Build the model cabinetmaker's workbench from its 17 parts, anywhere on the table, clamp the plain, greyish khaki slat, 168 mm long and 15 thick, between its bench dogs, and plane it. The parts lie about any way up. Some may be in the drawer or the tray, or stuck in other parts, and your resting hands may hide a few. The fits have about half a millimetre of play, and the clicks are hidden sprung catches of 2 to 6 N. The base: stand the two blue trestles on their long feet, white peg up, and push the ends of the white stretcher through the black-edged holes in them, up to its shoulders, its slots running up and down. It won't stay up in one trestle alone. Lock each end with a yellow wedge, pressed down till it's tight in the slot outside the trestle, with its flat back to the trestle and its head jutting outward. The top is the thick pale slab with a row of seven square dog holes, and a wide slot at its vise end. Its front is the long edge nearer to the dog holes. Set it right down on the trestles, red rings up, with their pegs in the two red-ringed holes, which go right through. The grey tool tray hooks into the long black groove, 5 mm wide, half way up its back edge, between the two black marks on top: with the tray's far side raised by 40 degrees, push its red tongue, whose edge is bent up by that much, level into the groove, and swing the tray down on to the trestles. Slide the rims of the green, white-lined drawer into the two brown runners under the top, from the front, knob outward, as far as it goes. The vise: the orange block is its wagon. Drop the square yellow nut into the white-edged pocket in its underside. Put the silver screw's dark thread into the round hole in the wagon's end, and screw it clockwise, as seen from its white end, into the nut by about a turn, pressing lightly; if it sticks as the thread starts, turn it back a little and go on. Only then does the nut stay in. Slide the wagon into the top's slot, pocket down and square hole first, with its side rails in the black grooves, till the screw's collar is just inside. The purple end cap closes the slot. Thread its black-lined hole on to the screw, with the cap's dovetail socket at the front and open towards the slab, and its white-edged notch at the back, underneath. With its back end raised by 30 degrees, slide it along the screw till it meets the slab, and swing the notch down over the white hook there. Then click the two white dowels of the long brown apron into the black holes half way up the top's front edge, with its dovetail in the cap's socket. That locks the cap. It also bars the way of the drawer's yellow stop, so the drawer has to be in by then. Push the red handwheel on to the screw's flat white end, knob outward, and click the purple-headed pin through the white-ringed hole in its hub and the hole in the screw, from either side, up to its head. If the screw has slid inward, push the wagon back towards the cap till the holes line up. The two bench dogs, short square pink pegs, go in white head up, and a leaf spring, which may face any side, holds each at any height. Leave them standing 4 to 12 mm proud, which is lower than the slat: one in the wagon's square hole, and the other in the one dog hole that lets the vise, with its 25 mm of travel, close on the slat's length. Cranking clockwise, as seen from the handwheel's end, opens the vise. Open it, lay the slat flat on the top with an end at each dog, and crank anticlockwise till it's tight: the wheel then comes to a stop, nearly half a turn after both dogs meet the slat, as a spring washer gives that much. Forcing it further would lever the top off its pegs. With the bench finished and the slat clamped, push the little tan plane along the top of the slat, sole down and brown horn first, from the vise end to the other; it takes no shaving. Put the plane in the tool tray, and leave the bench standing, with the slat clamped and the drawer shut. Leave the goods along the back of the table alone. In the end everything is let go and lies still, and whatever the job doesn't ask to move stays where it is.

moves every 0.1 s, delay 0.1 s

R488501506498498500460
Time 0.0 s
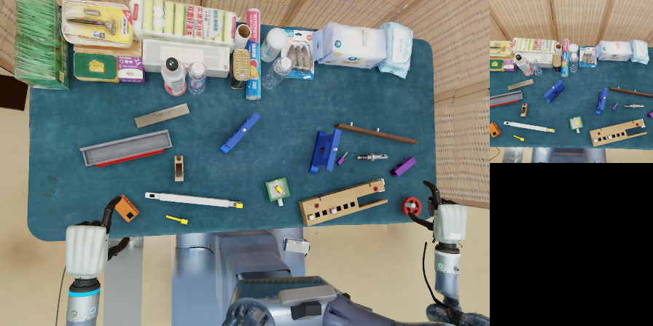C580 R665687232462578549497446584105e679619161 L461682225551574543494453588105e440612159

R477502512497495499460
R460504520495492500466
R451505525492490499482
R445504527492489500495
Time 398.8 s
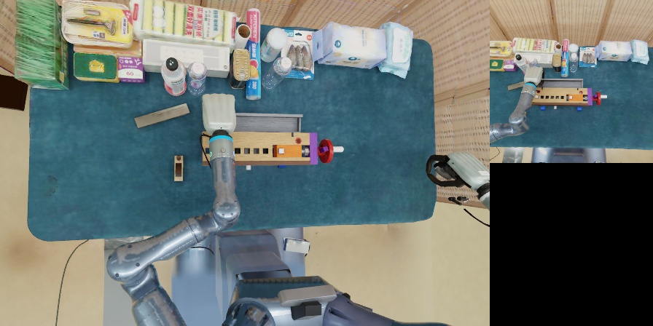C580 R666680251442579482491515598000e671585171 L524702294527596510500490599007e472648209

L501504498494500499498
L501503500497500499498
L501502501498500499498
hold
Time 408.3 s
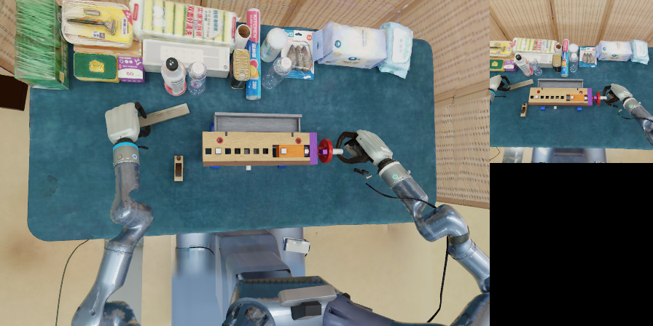C580 R606698268423563488499518598015e672635186 L469719290548586516469500595023e456655183

L493510508499499500529
L493515512500500500515
L494518514500501500505
L499517510
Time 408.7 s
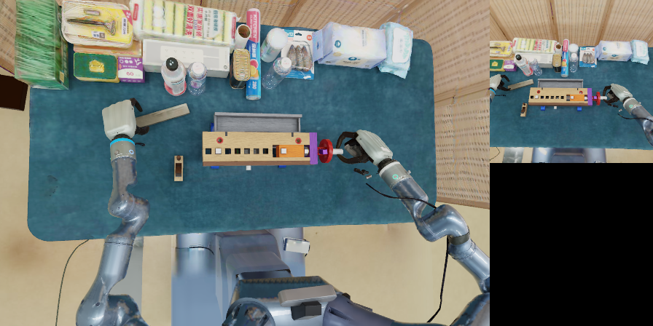C580 R606698268423563488499518598015e672635187 L465724293547587516467501595047e458656186

L505515505
L506509502
L502502501
hold
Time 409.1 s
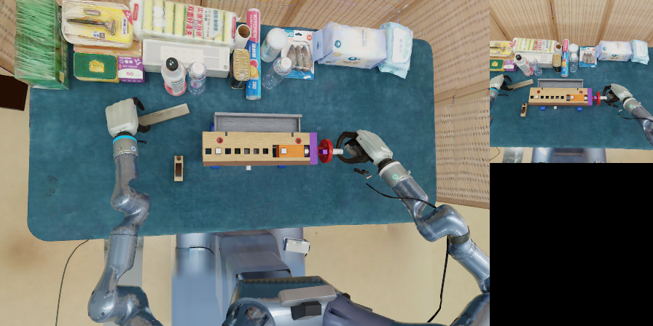C580 R606698268423563488499518598015e672635187 L466729295548587515468501595047e462659189

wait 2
L503508501
L506516501501499501500
L509519501
L508517502
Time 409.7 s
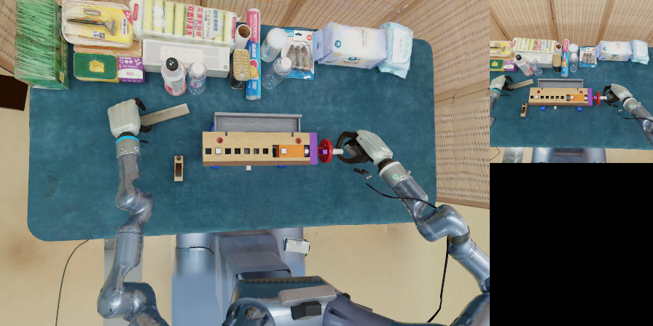C580 R606698268423563488499518598015e672635187 L468734295547587517467500594047e467662189

L504511501
L503506500
L501502501
hold
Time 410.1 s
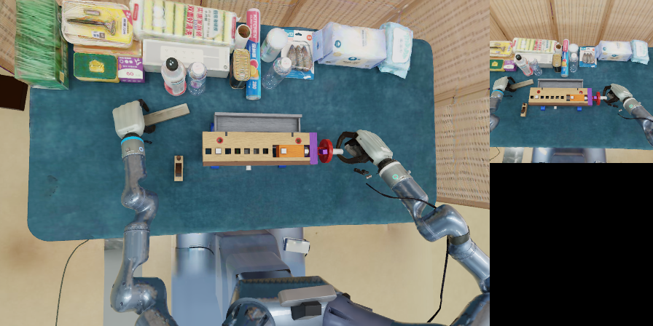C580 R606698268423563488499518598015e672635187 L469737296547587517467500594048e470665190

hold
hold
L501500500500500500460
L501500500500500500460
